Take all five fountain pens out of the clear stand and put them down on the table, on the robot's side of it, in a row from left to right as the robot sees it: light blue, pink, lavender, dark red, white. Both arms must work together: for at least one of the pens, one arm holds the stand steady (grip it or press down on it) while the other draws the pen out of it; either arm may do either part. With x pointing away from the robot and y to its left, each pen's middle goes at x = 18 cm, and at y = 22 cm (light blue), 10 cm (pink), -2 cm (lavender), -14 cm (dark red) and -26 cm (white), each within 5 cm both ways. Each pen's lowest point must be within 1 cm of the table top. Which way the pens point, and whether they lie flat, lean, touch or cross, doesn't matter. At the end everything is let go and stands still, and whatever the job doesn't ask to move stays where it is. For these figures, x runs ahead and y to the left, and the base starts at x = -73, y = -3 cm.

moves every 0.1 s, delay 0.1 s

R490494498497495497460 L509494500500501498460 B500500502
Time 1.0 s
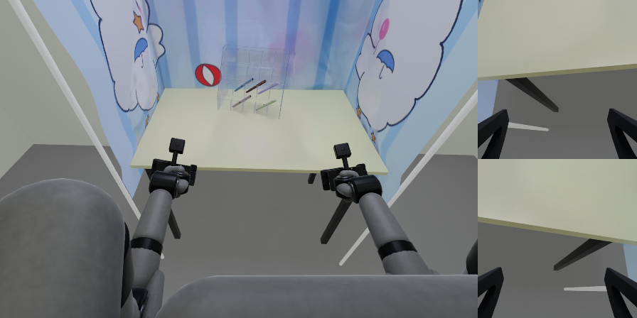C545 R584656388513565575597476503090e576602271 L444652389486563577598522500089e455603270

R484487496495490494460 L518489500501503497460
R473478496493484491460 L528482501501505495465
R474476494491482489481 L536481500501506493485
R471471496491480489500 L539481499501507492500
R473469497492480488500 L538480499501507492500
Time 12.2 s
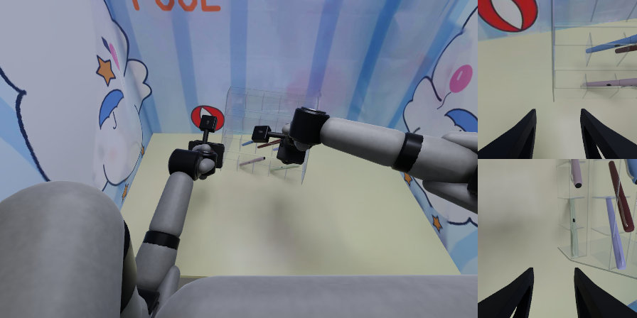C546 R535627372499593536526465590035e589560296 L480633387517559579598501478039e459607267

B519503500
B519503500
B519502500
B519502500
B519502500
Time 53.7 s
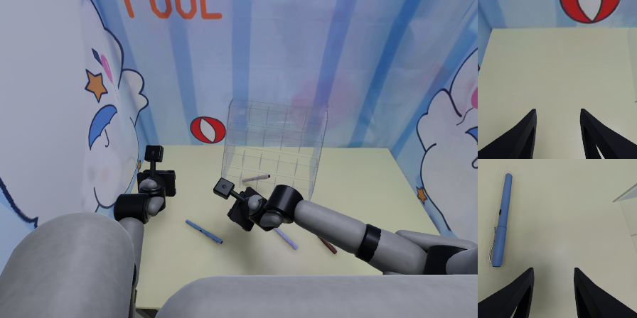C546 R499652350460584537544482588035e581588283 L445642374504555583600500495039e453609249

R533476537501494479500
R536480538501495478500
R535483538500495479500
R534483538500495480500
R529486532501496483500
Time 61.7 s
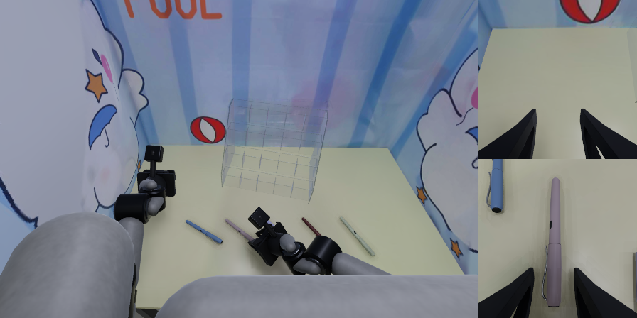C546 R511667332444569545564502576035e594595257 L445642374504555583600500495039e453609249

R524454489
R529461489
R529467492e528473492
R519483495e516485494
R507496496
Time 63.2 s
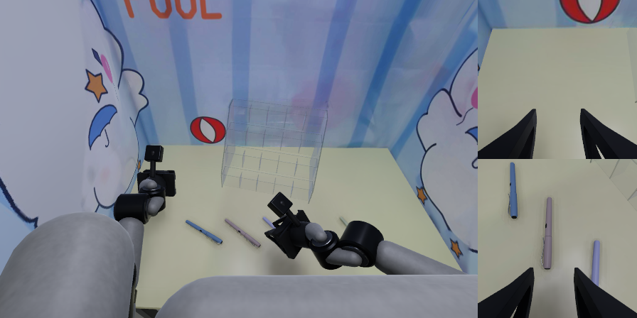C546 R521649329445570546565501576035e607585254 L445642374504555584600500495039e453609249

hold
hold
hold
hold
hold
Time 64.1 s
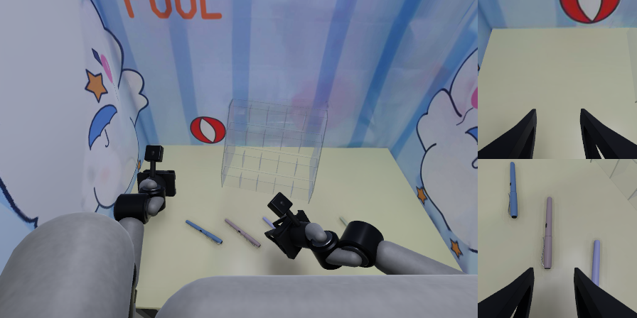C546 R521649329445570546565501576035e607585254 L445642374504555584600500495039e453609249

done
